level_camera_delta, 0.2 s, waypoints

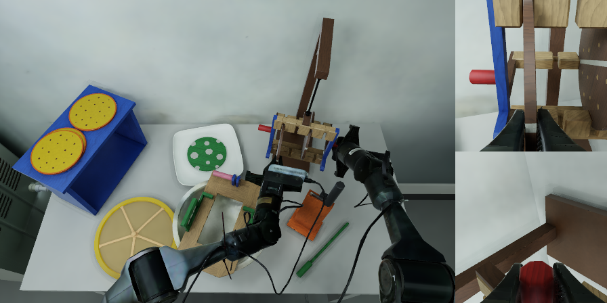R 304 755 471, -3 67 74, -22 72 -66, 17. L 118 718 398, 23 17 96, 97 1 -24, 6. Camera 944, -2 86 51, 100 2 0

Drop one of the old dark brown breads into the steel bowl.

R498501500499501501483 L496499493500503500494
